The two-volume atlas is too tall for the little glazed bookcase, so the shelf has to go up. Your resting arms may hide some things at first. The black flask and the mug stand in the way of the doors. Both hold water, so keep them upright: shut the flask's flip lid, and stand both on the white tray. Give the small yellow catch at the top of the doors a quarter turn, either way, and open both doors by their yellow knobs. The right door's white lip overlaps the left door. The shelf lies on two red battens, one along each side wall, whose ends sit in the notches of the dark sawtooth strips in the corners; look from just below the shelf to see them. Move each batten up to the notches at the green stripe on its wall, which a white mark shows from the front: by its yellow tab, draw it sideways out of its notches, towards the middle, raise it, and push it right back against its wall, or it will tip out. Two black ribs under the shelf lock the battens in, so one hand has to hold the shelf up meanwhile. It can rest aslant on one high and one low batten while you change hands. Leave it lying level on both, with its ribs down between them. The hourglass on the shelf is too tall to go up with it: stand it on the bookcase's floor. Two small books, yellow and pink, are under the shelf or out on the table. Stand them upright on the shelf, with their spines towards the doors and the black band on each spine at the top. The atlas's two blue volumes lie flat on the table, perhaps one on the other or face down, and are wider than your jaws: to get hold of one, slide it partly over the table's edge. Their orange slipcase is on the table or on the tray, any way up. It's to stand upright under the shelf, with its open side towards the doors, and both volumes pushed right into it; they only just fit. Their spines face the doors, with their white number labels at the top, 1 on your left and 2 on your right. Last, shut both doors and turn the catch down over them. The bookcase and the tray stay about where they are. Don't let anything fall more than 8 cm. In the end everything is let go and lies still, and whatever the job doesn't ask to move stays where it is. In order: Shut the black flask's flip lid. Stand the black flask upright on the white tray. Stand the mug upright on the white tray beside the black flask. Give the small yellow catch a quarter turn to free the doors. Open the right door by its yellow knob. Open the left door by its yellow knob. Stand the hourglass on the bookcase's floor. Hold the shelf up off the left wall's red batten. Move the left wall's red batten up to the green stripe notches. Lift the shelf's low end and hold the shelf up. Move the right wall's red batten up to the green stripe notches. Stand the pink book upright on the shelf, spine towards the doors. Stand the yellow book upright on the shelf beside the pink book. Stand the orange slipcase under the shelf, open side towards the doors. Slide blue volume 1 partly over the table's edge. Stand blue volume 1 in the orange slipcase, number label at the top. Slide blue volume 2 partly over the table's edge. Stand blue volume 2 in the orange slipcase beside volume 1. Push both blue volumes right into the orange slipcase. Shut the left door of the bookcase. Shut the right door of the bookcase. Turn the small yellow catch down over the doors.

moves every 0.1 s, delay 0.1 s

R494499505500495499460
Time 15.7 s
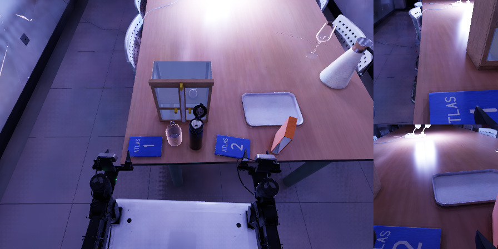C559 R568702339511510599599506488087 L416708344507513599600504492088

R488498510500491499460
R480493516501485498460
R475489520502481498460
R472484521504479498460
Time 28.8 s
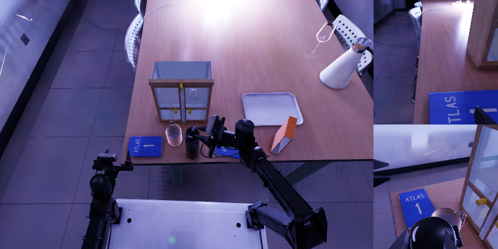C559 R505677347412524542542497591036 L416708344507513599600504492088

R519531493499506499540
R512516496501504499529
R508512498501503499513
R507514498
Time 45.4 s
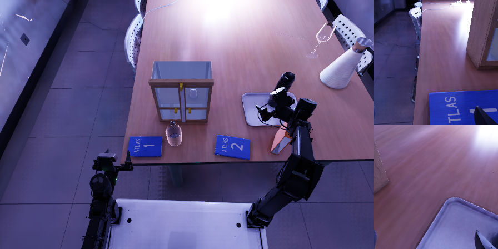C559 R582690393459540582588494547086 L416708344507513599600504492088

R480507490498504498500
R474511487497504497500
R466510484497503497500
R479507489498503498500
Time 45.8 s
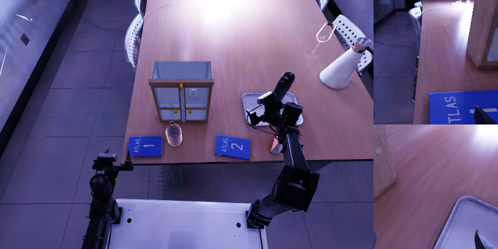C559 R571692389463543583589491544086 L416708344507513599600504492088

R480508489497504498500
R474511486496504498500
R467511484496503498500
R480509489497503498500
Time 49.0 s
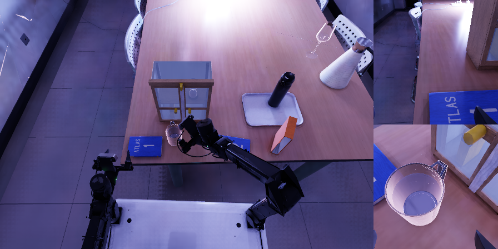C559 R492707363447564556570496572086 L416708344507513599600504492088

R494506495498497499500
R493505496498497499500
R496504497498498499500
R499505497
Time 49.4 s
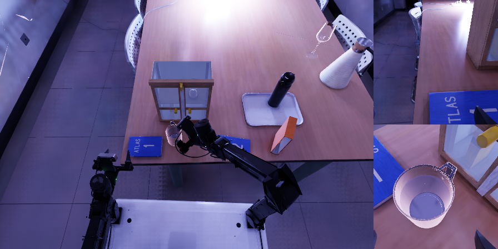C559 R490708362445564553567496574086 L416708344507513599600504492088

R501505497
R502505497
R502505497
R502505497
R502505497
R502505497
R501504498
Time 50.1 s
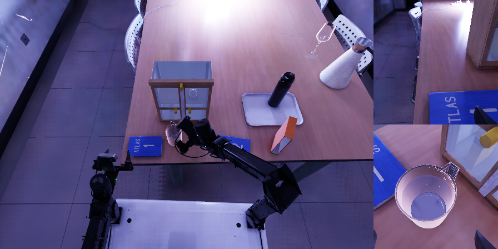C559 R489708361445565553567497574086 L416708344507513599600504492088

R501503499
R501502499
R500502499
R500502499
R500502499
R500502499
R500502499
R500502499
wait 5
R497504503
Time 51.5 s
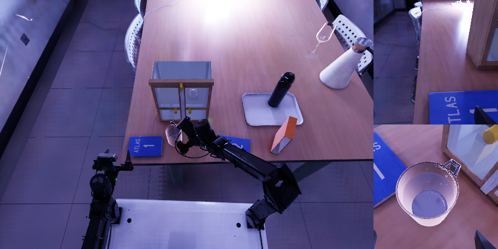C559 R489709361445565552567497575086 L416708344507513599600504492088

R493508506
R487510511
R483509514
R483509515
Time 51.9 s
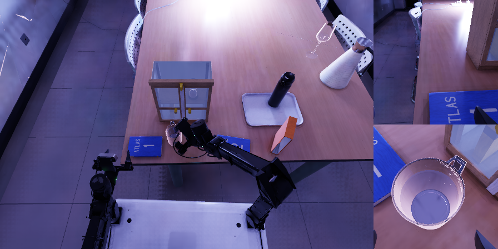C559 R487714363446567550566497575086 L416708344507513599600504492088

R485508514
R490503512
R491502510
R491501510
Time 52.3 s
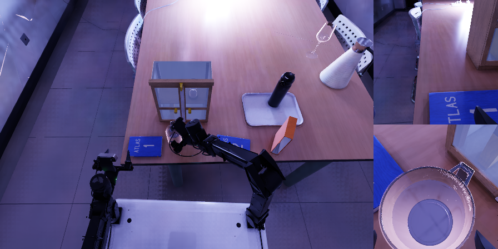C559 R482719367446567550566497575086 L416708344507513599600504492088

R492502508
R493500507
R494499507
R494499507
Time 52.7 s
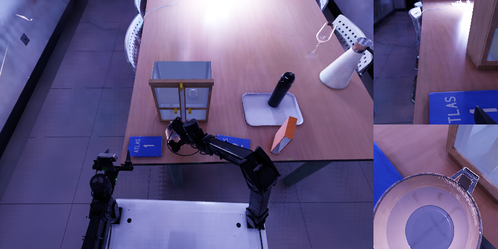C559 R480721368446567550566497575086 L416708344507513599600504492088

R494500507
R494500507
R496498506
R498496504
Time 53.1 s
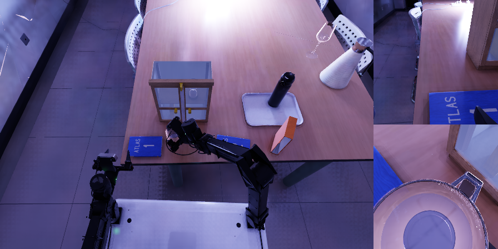C559 R478723370445567550566497575086 L416708344507513599600504492088

R498495503501500501460
R499495503501501501460
R499495503501501501460
R499496503501501501460
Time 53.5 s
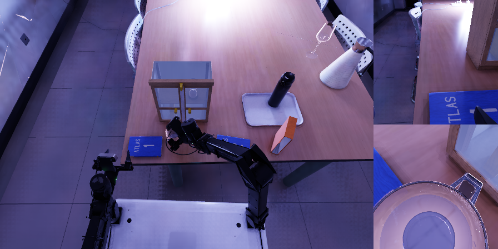C559 R478723370445567550566497575076 L416708344507513599600504492088

R499496503501500501460
R499495503
R499495503
R499496503
R499496503
R499496503
R499495503
R499496503
R499496503
R499496503
R499496502
R499496502
R499496502
R499496503
R499496503
R499496502
R499496502
R499496502
R499496502
R499496502
R499496502
R499496502
R499496502
R499497502
R499497501
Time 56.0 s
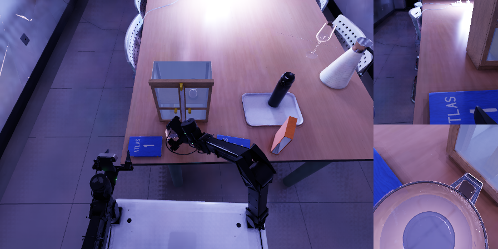C559 R478723370446567550566497575076 L416708344507513599600504492088

R499497501
R499490501
R498482501
R500470501
R501460501503500503490
R513466496503501503490
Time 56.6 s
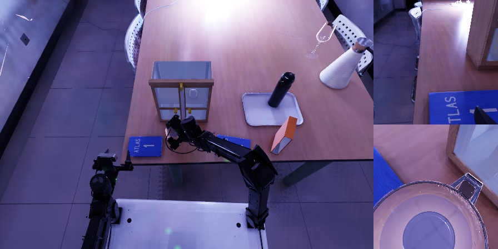C559 R478718370446568550566497575076 L416708344507513599600504492088

R526478490
R522490491
R523497491500501500490
R527498490501501501490
